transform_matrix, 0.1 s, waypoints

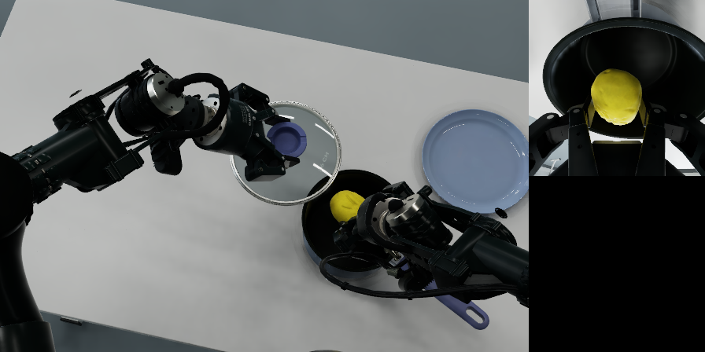R 425 -45 86, 29 22 -93, -78 62 -10, 53. L 477 84 210, 25 -62 -74, 93 38 0, 61. Camera 78 39 1182, 33 7 -94, 20 -98 0
right matrix: -0.556 -0.781 0.285 0.425 -0.756 0.617 0.216 -0.045 -0.345 -0.096 -0.934 0.086; gripper: 0.053
left matrix: -0.282 0.926 0.252 0.477 0.688 0.378 -0.619 0.084 -0.669 -0.001 -0.744 0.210; gripper: 0.061

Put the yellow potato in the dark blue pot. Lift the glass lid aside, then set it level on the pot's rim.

right matrix: -0.552 -0.787 0.275 0.427 -0.761 0.610 0.220 -0.038 -0.341 -0.088 -0.936 0.055; gripper: 0.013
left matrix: -0.278 0.927 0.253 0.477 0.688 0.376 -0.621 0.084 -0.670 0.001 -0.742 0.209; gripper: 0.021
